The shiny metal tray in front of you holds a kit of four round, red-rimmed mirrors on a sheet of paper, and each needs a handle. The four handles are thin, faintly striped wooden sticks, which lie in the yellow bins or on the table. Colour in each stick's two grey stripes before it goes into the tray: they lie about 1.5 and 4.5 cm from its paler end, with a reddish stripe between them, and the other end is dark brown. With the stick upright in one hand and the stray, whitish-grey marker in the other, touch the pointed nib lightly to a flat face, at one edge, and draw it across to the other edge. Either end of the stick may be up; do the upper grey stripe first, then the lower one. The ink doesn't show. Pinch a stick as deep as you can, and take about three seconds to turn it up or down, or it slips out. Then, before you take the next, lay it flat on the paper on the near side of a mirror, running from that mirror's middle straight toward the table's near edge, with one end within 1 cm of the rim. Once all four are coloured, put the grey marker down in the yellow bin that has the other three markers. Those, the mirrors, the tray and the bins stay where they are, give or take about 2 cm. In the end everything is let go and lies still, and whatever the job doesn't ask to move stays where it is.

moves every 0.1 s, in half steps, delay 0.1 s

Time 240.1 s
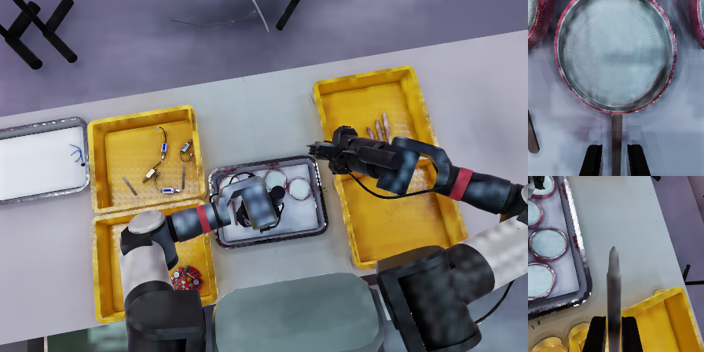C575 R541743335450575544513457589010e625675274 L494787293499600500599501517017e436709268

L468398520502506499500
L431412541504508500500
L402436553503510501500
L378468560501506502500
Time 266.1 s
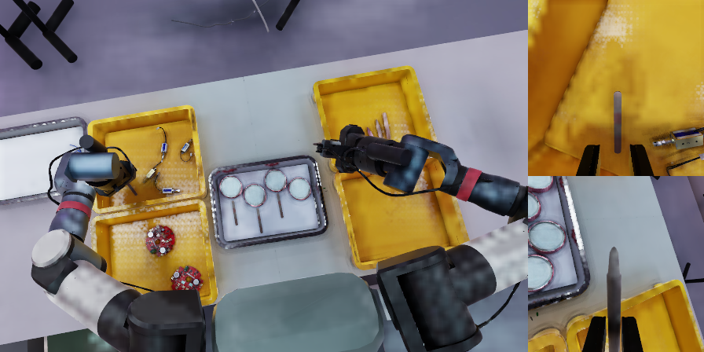C575 R546743336450575544513457589010e627673273 L389782320494600508578500562019e404689258

L502540508
L503528505
L502516503
L502510503
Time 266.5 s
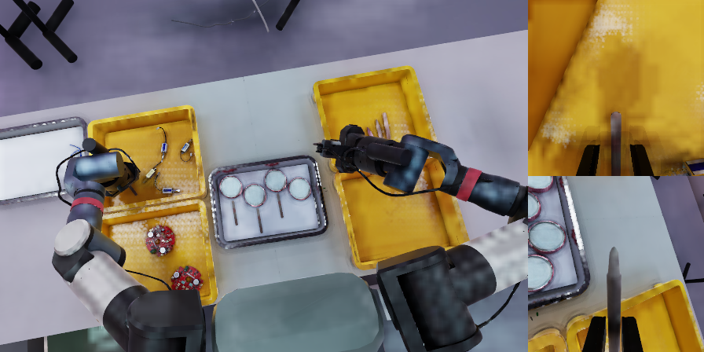C575 R546743336450575544513457589010e627673273 L389789321494600508578500562019e410694263

L500504504
L502500503
L502500503
hold
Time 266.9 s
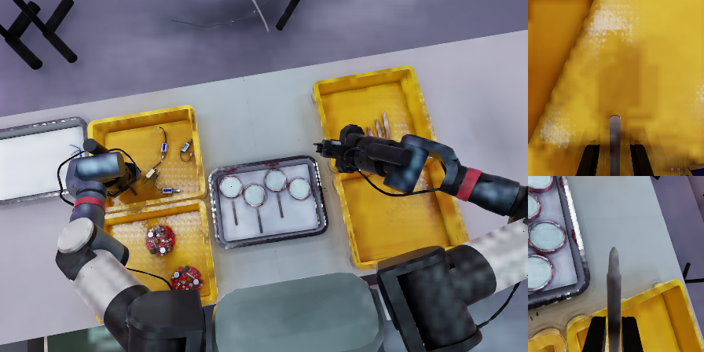C575 R546743336450575544513457589010e627673273 L389791321494600508578499563019e411695264

hold
hold
L501500502502500499480
L501500502502500499480
L500500500500500500492
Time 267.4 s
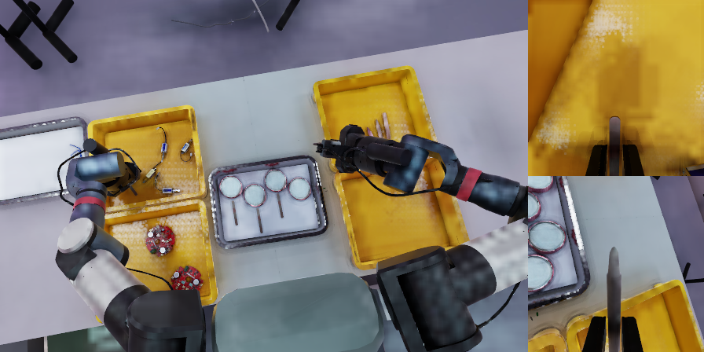C575 R546743336450575544513457589010e627673273 L389791322494599509578499563007e411695264

L500500500500500500493
L500500500500500500493
L500500500500500500493
L500484500
L500468500
L495442498
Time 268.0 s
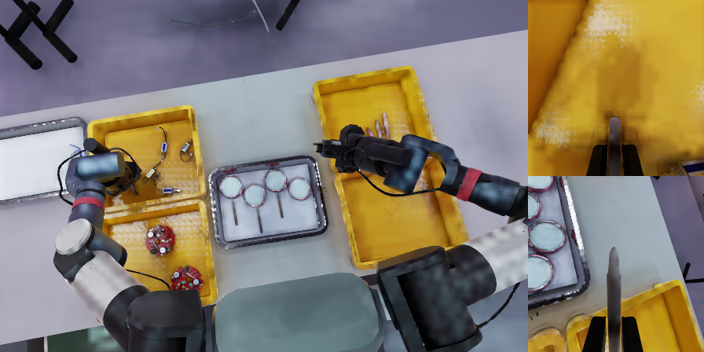C575 R546743336450575544513457589010e627673273 L390789322495599509578498563007e410693262

L494424497
L510412501502498496493
L530412504503494489493
L559432506504486479493
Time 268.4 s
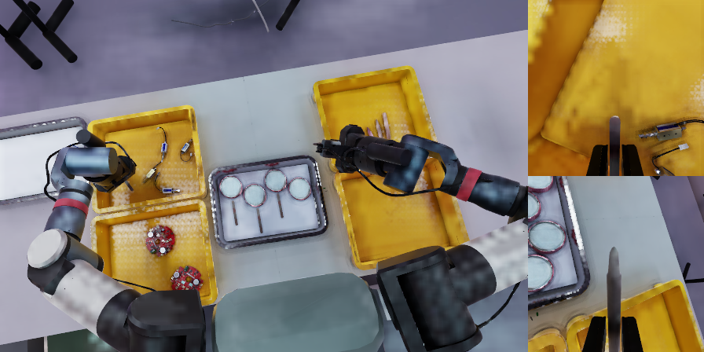C575 R546743336450575544513457589010e627673273 L392774322497600509577496564007e402686257

L578450509505480472493
L591460506503480469493
L590460509503480469493
L590462509502480467493e499514487
